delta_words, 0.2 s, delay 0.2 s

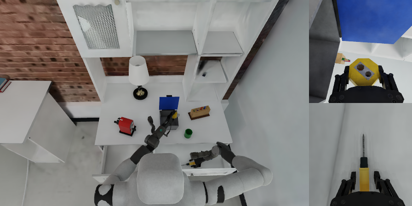R 295 1329 362, -56 82 -9, -17 -1 99, 37. L 149 1047 624, 61 4 79, -11 -99 13, 54. Camera 1195, 1 82 57, 100 -1 0

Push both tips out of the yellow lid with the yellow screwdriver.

R right 1 up 2 tipaway 0 close 37 L right 0 tipaway 0 close 40
